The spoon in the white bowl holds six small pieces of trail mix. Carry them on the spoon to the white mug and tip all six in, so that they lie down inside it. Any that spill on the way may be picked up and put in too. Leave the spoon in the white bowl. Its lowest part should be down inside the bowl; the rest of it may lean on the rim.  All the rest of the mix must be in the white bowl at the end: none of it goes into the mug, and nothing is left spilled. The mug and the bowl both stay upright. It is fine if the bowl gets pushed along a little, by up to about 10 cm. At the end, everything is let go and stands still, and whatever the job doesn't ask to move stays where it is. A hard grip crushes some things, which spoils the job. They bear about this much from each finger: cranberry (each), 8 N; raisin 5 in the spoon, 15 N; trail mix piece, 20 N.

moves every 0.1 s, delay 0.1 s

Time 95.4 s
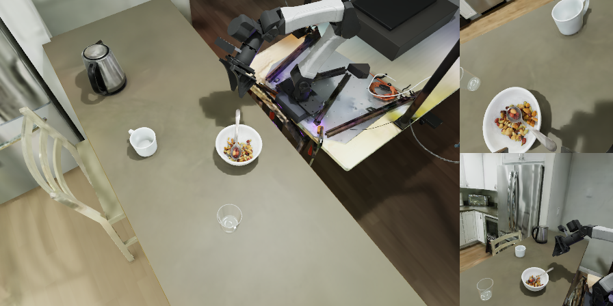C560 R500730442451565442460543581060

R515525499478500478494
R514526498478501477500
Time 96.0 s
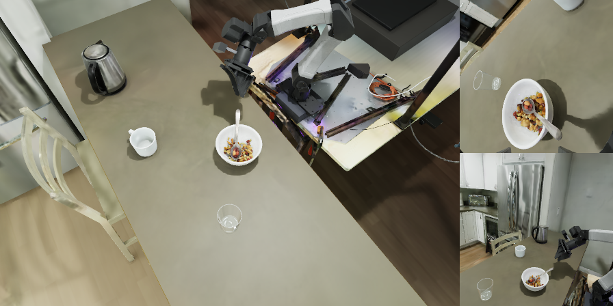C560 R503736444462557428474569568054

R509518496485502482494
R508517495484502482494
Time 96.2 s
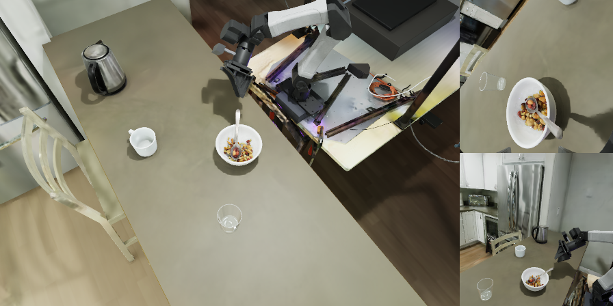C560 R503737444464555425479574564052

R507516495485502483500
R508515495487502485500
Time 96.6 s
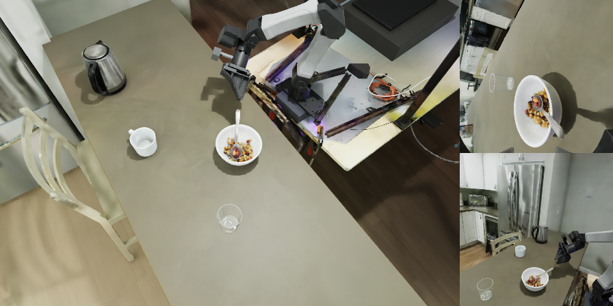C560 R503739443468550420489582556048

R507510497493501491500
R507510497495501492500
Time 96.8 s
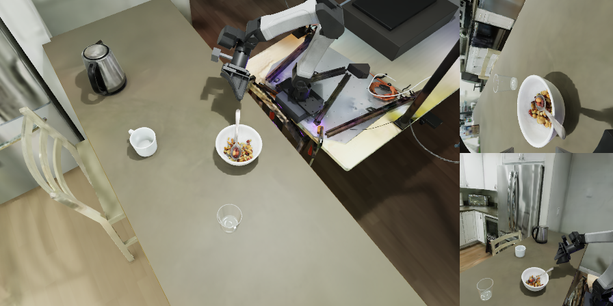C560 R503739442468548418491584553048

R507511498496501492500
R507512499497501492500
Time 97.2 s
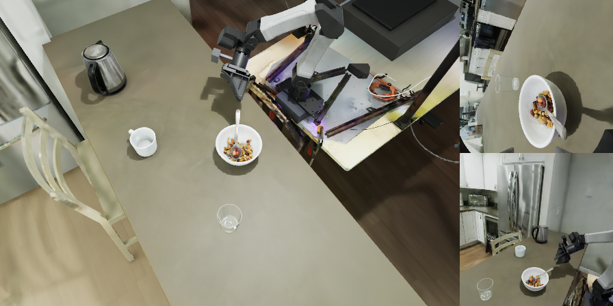C560 R503740442469547418493585552048

R505505499498500496500
R503501499
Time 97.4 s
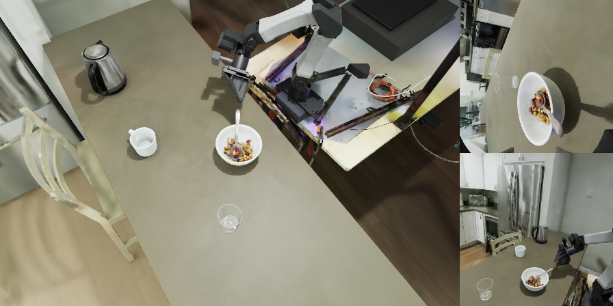C560 R504742442471547417496586551048

hold
hold
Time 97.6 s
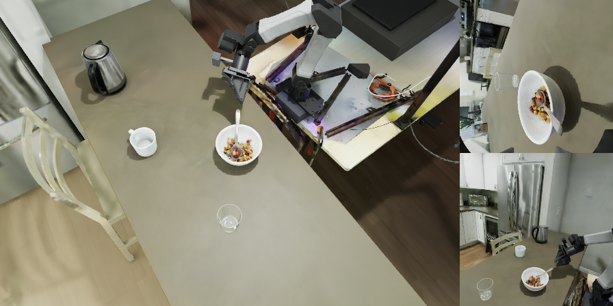C560 R505742442471547417497587550048

hold
R500505504499501498500
R500511507498501497500
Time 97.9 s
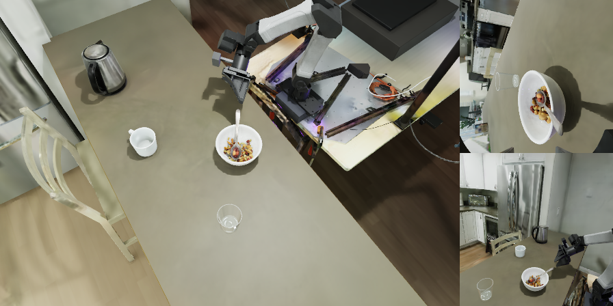C560 R505742442471547416497587550048

R499521504495503493500
R498528499493503491500
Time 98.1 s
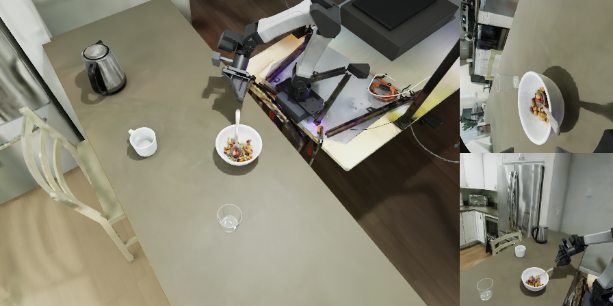C560 R505743443471546416501588548048

R495526490494502494500
R489517486496502498500
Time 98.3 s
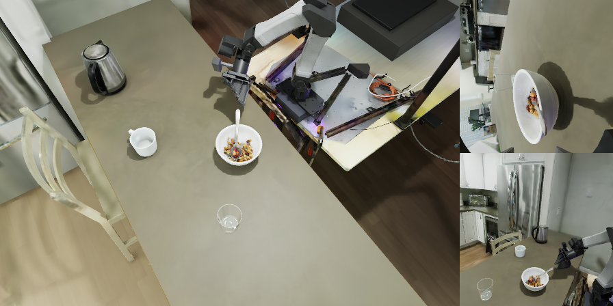C560 R506749443473545415508589545048

R486507486498501503500
R486503485499500504500
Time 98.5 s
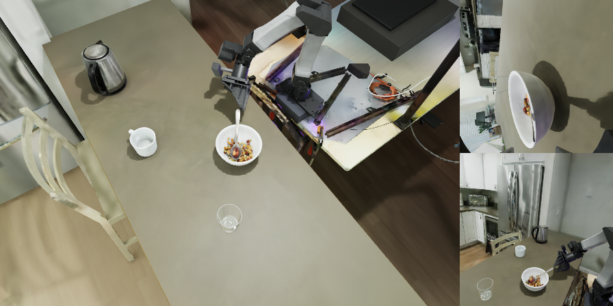C560 R505752441473544415512590543048

R488504487499501504500
R491506488
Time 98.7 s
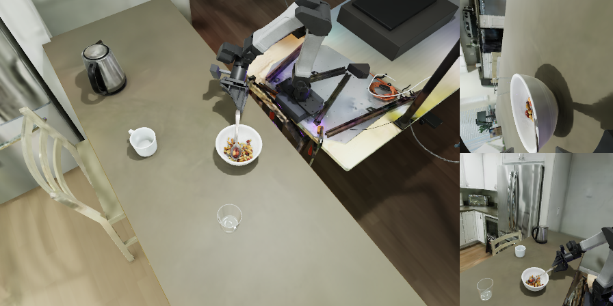C560 R504752439472543414510590542048

R492506489
R491505491
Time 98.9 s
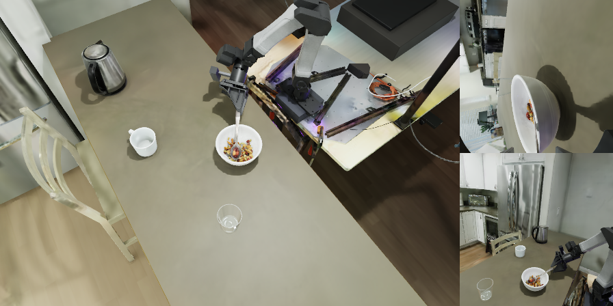C560 R503753437472542414510591540048

R491505492502501502500
R492507492503501502500
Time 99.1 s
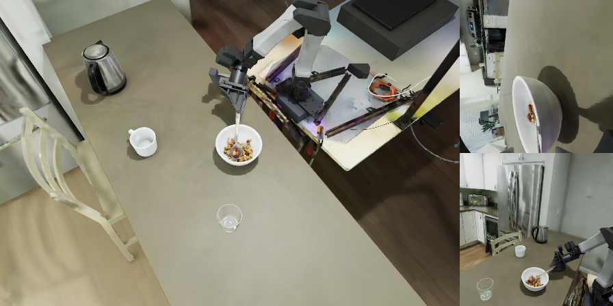C560 R503753436472541413510591540048

R493508493503501501500
R494508495503501501500
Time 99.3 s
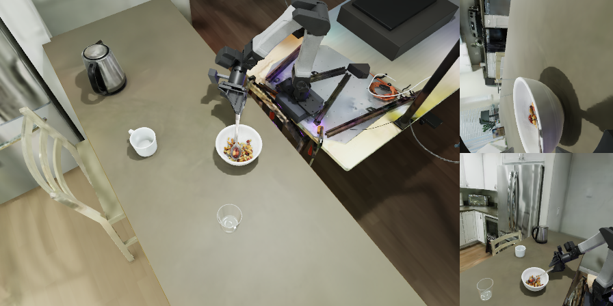C560 R502753435472540413509592539048

R494507498503501501500
R495506499504501501500
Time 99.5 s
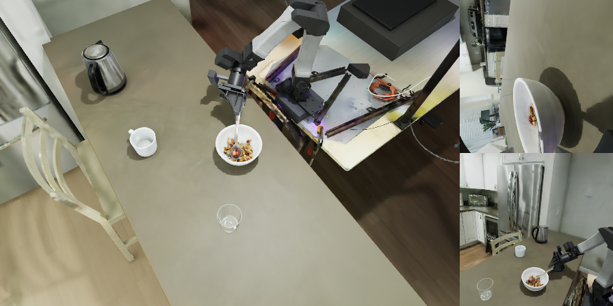C560 R502753434472540413509592539048

R496506499504501501500
R496505499504501501500
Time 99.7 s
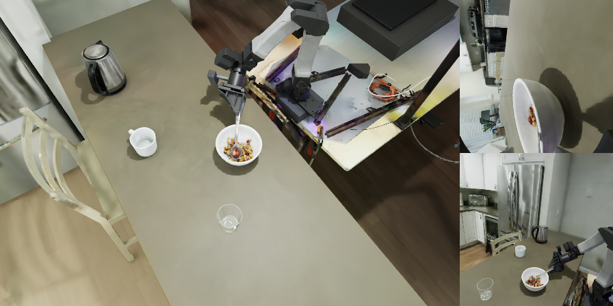C560 R502754434472540413510592539048

R496505499504501501500
R497504499503501501500
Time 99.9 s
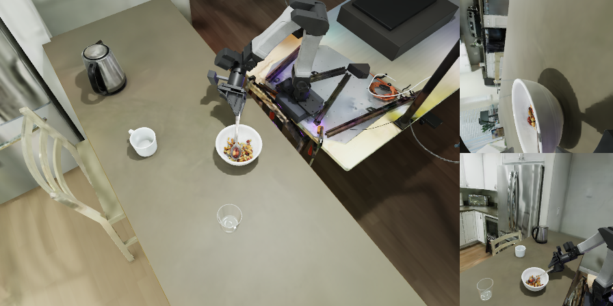C560 R502754434472541413510591540048

R497502500
R497501500
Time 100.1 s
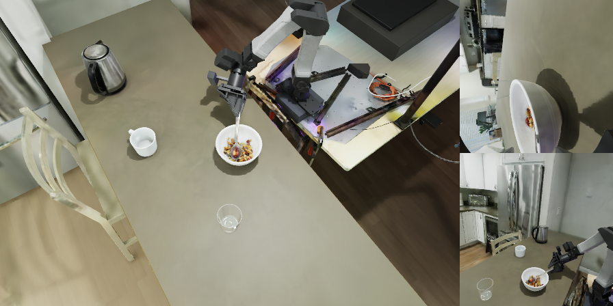C560 R501755434472542414510591541048

hold
hold
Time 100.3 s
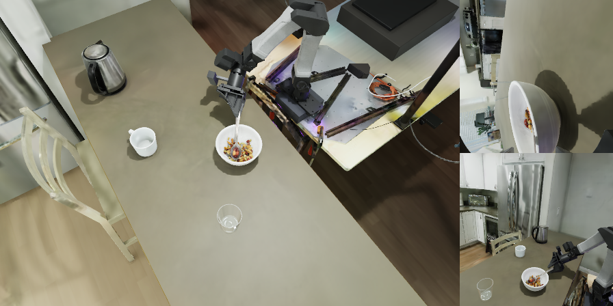C560 R501755434471543414509590542048

hold
hold
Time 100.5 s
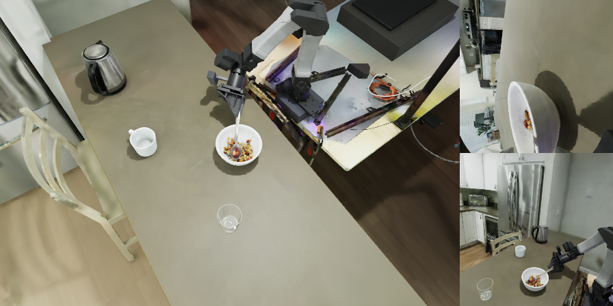C560 R501755434471543415509590542048

R500499500500500500484
R500499500500500500484
R500499500500500500483
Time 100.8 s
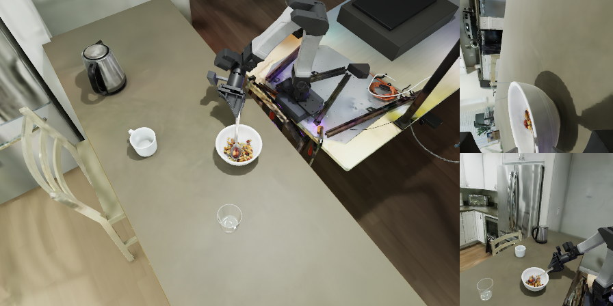C560 R501755434471543415509590542031

hold
R500499499500500500483
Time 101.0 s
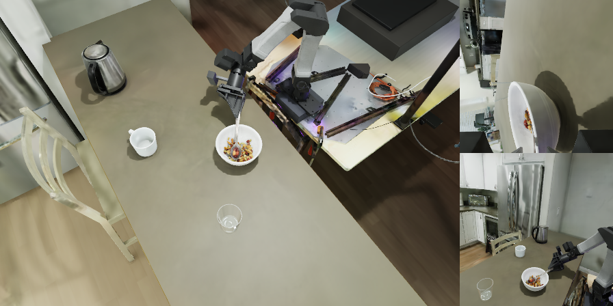C560 R501755434471543415509590542021

R500499499500500500495
R500499499500500500485
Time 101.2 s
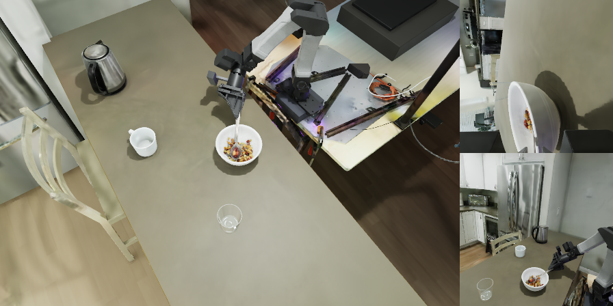C560 R501755434471543415510590542010

hold
hold
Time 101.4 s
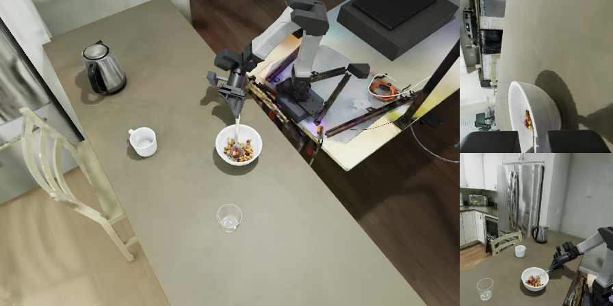C560 R501755434471543414510590542002

hold
hold
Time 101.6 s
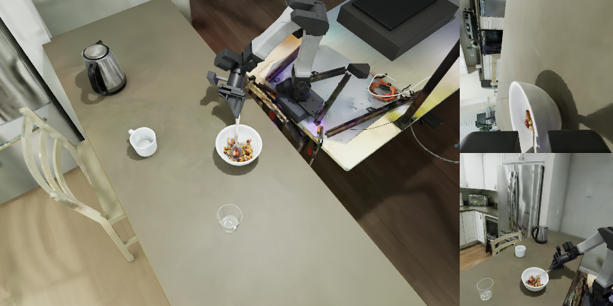C560 R501755434471543414510590542002

R500498501
R500496502
R500489503497500502499
R500483504495500503499
R499472505489499505499
